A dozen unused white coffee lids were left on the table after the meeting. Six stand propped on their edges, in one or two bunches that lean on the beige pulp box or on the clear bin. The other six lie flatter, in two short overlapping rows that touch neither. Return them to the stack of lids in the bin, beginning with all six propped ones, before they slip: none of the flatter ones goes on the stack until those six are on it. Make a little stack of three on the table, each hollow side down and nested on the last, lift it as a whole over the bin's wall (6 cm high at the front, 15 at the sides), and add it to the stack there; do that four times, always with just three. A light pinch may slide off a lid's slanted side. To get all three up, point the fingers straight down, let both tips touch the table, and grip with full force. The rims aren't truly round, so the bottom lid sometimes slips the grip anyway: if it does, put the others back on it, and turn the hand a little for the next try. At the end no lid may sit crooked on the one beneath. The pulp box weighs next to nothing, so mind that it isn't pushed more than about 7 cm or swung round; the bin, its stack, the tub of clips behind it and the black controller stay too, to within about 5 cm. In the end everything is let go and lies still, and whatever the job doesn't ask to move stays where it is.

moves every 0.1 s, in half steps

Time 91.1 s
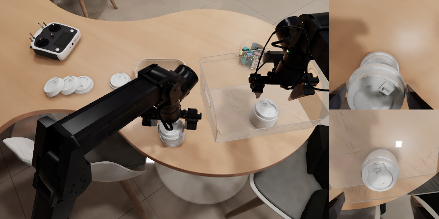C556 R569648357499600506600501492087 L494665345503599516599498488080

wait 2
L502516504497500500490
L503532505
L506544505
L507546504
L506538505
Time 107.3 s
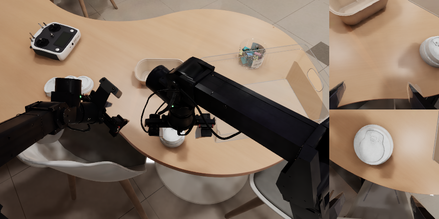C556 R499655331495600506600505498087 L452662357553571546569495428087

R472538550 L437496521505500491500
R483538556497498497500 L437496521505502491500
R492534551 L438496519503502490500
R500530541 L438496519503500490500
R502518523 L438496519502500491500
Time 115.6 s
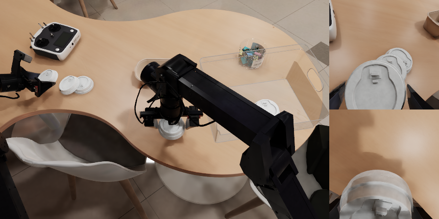C556 R495665343497600504600503499082 L387664394563554555574478437082

hold
R501478496503502505490 L520498498
R503456490506502508490 L538496495
R506434487508504509490 L547490497500502503490
R508430484508506509490 L548490498501502506490
R512438482505506507490 L542496496499500507490
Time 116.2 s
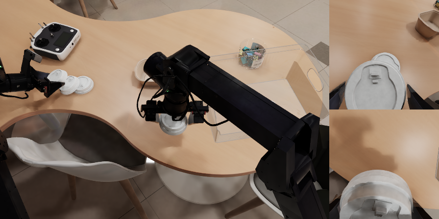C556 R497654341492599510600508498082 L396662393565554554572478434082

R521440484503506505490 L542500493498500506490
R530440483503506505490 L543500491499498507490
R527456489503506503490 L536500494
R535462495503506503490 L541500495499500507490
R547466497502506501490 L549500488498500506490
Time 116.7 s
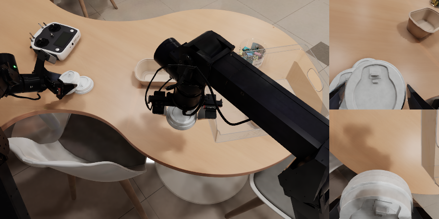C556 R503639337489598515599512494082 L409661390565556552571480433082

R562468499502508501490 L558504483498502506490
R569472504502508501490 L559502481499502507490
R569486507503506500490 L561504480500500510490
R569494510501504498490 L559506478500500510490
R568500514501504498490 L553506479501500508490
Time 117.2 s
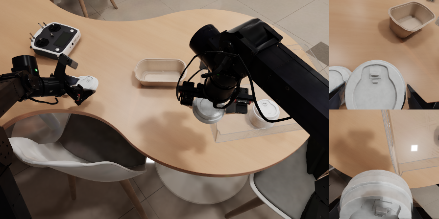C556 R521633338490598517598512487082 L426661383564559549569482430082

R569506517500504500490 L553508476501500508490
R569512517500506500490 L554508475500502510490
R564514519498504499490 L554508475500502510490
R565518522498504499490 L554510472500502510490
R565522522497504497490 L551512472500500510490
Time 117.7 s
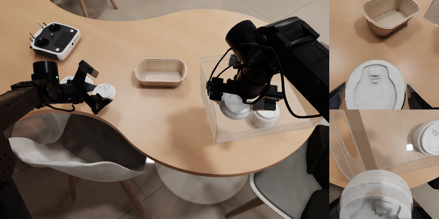C556 R538636342494598517598509481082 L441663375564563545566486426082

R563524523497504497490 L551510472501500508490
R562526525496504499490 L551510469501500508490
R561530527494504498490 L551510469501502508490
R559534525491504498490 L549512468501502508490
R558540527490504497490 L548512467502500510490
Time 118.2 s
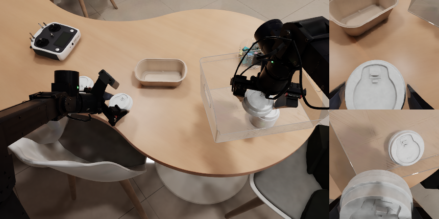C556 R555641347498599513597505475082 L456664365563565542563489423082

R556540530488504498490 L546512466501500511490
R553542533488504498490 L546510466502500510490
R552546532487504500490 L546510463501500508490
R542544531487502500490 L544510461501500508490
R533542529487502500490 L542510462502500510490
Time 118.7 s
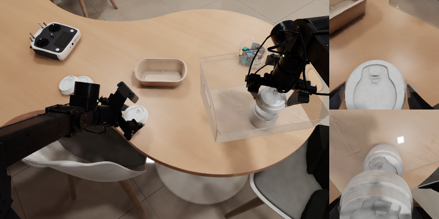C556 R567650355500600505596501471082 L468666354561569540560493420082

R516528515492500501490 L541510459502500510490
R503516503 L539508459502500507490
R498506499 L521506478501498506490
R499506502 L514506483501496506490
R499506502 L512506482502496507490
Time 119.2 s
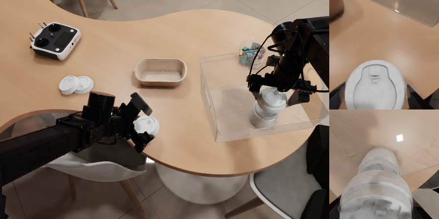C556 R568652356501600503596500471082 L476667345560571538557496418082

R497506500 L516506477503498505490
R498506499 L513504485
R500504500 L508504491502496504490
L505504494502496504490
L502504494502496504490
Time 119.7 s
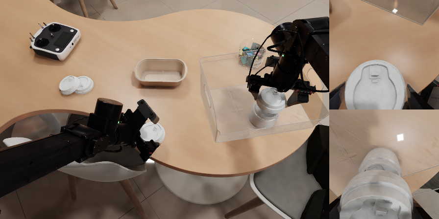C556 R568652356500600502596501471082 L480667339559571538556497417082

L501504496502494504490
L502502494
L502504494
L501504498
L496504505
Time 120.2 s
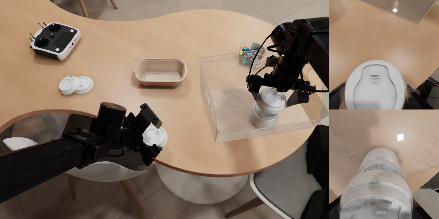C556 R568652356500600502596501471082 L482667336559571538556498417082

L494502508
L494504508
L494504508
L495504509
L498504506
L499502504
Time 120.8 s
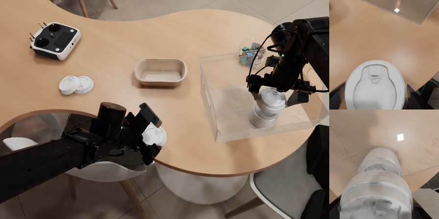C556 R568652356500600502596501472082 L481667337558572540557499418082

hold
hold
hold
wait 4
R500518500 L512508507499502502490
R500534500 L521516515
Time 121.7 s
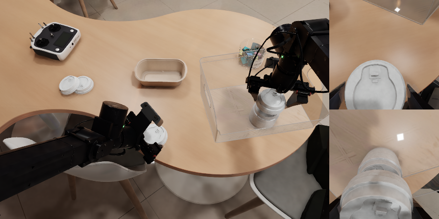C556 R568655356500600501596500472082 L482668338557572539557499418082

R500542503 L533524522
R501538506 L540526527
R501530506 L532528521
R501524506 L520530514
R499512504 L509528508
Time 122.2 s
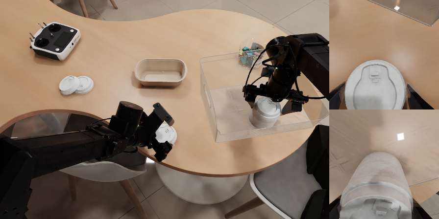C556 R568663356500600501596501472082 L489676343557573538557499418082

R500504503 L503524505
R502500501502500501514 L502512501
R500500500502500501508 L500506497
R499500502502500501506 L500504497499500502514
L500504497499500502507
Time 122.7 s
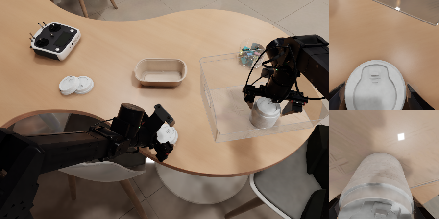C556 R568664356499600501596501472087 L490677344557572539557499418085

R500480500 L498504496499500502505
R500462500 L498504496
R500448487 L498482496
R499442473 L498460496
R500448459 L481448508
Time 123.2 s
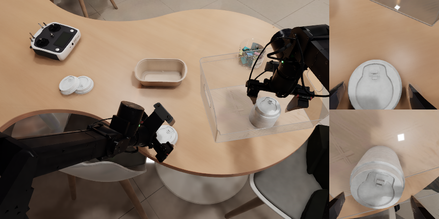C556 R568654354499600502596502472087 L489674343556573538557499418087

R501456452 L462444521500498497500
R503464446 L446460525497496497500
R505468447 L442472527
R504472454 L442478527500498497500
R505476460 L440480529
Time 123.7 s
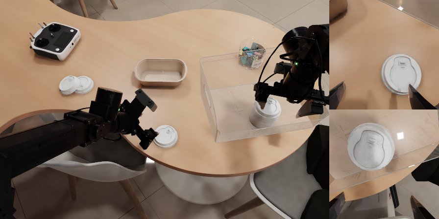C556 R569645342499600503596502471087 L476667350555573540561497421087

R502488476 L439480530501500496500
R500496490 L439482530499500494500
R500502497 L440486529498498496500
L442490527498498496500
L442490527498498496500
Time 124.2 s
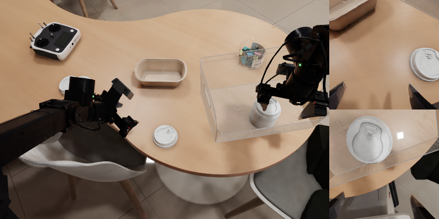C556 R569644341499600503596502471087 L460665358555572542565495424087

L440490529
L442492530499500494500
L440492529498498493500
L440492529498498493500
L440490529499498494500
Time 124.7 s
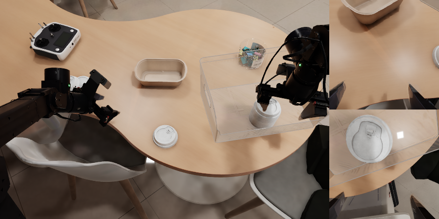C556 R569644340499600502596502471087 L444664366555572543568492427087

L442492527498500496500
L442492527498500496500
L442494527499498494500
L442494527498498493500
L442492527498498493500
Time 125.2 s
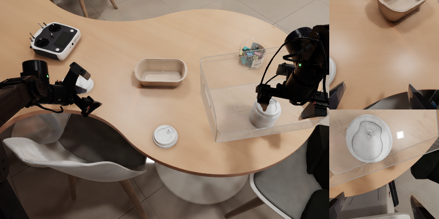C556 R569644340499600502596502471087 L429663374554571544571489430087

L442492527498498493500
L443494526499498494500
L443494526499498494500
L442494527499500494500
L442494527498500493500
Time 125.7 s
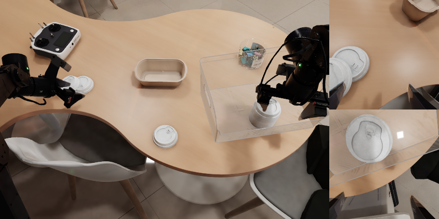C556 R569644340499600502596502471087 L413663382554571546573487433087

L441496524498498493500
L445496523498498493500
L469494513
L476496511
L476494514502502494500
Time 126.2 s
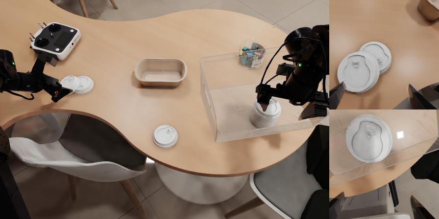C556 R569644340499600502596502471087 L402664388554571546575485435087

L471496513
L475494508499500494500
L484492507
L491494505
L490494502501500496500
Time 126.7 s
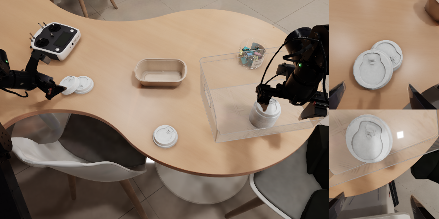C556 R569644340499600502596502471087 L396665390554570546575484436087

L490494502
L488492505
L488494505
L493494502
L500492497
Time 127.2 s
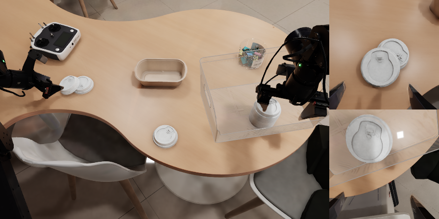C556 R569644340499600502596502471087 L393666392553571546576484437087

L504490498
L504490498
L504490498
L504490498
L503492500
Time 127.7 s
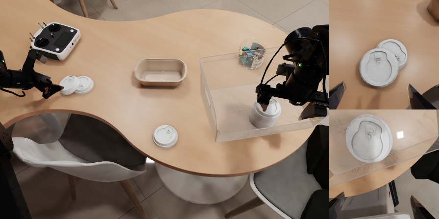C556 R569644340499600502596502471087 L393665391555570546575483436087

L500494500
L500494500
hold
hold
hold
L511510509
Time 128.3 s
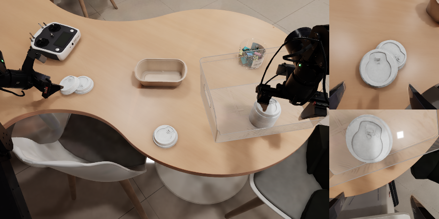C556 R569644340499600502596502471087 L393665392555569547575483436087

L519520518500498497500
L528534526
L531544528
L526544522
L517540514
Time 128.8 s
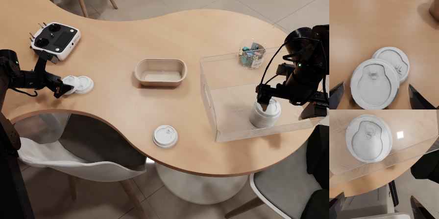C556 R569644340499600502596502471087 L400671396557568547574483435087

L510536510
L505536509
L505528507
L502516504
L497510503500498503479
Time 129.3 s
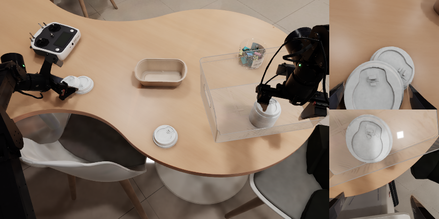C556 R569644340499600502596502471087 L402675397557568547574483435084

L496510502499498502479
L497510500499498502486
L497510500497498503486
L493494499497498503486
L493480496
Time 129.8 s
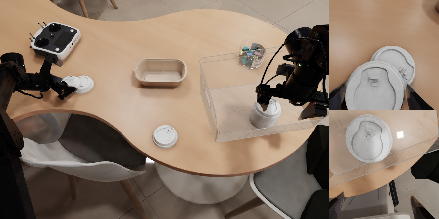C556 R569644340499600502596502471087 L401675398556568547575483436081

L493460496
L491444495
L497444495
L505454491
L508468494
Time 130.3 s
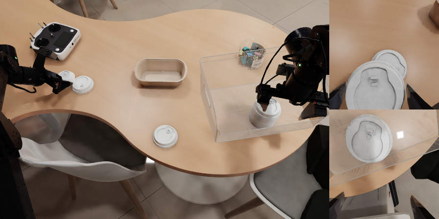C556 R569644340499600502596502471087 L400667397555569546576482437081

L506476499
L504484501
L503486500
L504486501
L504486501
L504488501
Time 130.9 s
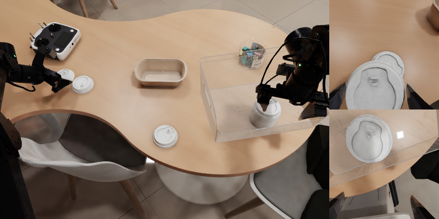C556 R569644340499600502596502471087 L400665397555569547576482437081

L503492500
L500496500
L502496501
hold
hold
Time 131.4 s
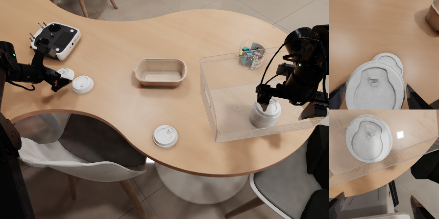C556 R569644340499600502596502471087 L400664397555569547575483437081

hold
hold
L519502492500502500490
L538504485500506503490
L554500482502508504490
L562500481505508507490
